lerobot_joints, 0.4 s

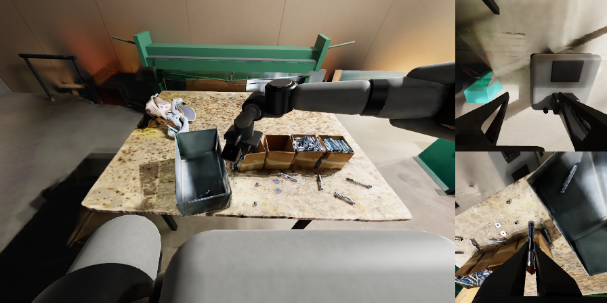R joints -72 34 -74 -109 -16 2 -81, 427 8 173, -2 -3 -100, 44 90 -3, 11. L joints 41 16 3 -89 -1 37 -6, 167 234 -341, 14 0 -99, 0 -100 0, 89. Torso joints 706. Base. Camera 63 60 564, 70 -1 -71, -1 -100 0
{"right_j1.pos": -72.1, "right_j2.pos": 34.2, "right_j3.pos": -73.7, "right_j4.pos": -109.2, "right_j5.pos": -16.4, "right_j6.pos": 2.3, "right_j7.pos": -81.1, "right_grip.pos": 12, "left_j1.pos": 41.3, "left_j2.pos": 16.5, "left_j3.pos": 3.5, "left_j4.pos": -89.2, "left_j5.pos": -0.6, "left_j6.pos": 36.9, "left_j7.pos": -5.7, "left_grip.pos": 99, "t1.pos": 706.2, "forward.pos": 0.0, "left.pos": 0.0, "turn_left.pos": 0.0}

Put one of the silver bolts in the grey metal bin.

{"right_j1.pos": -67.6, "right_j2.pos": 12.5, "right_j3.pos": -71.0, "right_j4.pos": -90.8, "right_j5.pos": -22.7, "right_j6.pos": -5.1, "right_j7.pos": -83.7, "right_grip.pos": 0, "left_j1.pos": 41.3, "left_j2.pos": 16.5, "left_j3.pos": 3.5, "left_j4.pos": -89.2, "left_j5.pos": -0.6, "left_j6.pos": 36.9, "left_j7.pos": -5.7, "left_grip.pos": 99, "t1.pos": 706.2, "forward.pos": -0.1, "left.pos": -0.2, "turn_left.pos": 0.0}
